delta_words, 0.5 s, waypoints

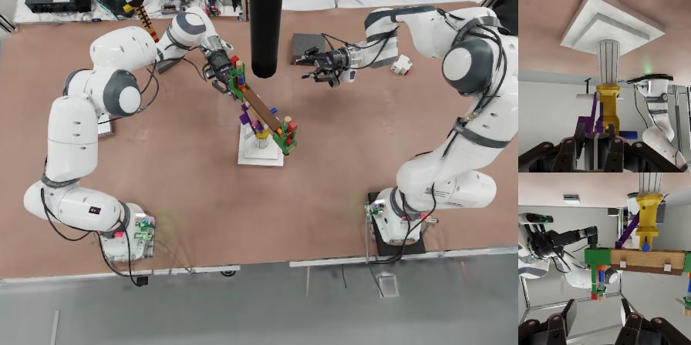R 146 871 646, -92 -15 -36, 36 3 -93, 54. L -79 951 590, 48 27 -83, 86 1 50, 28. Camera 1164, 0 96 29, 100 0 0

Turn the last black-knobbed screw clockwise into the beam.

R right 0 open 1 L up 3 near 2 ccw 26 tipright 1 close 28
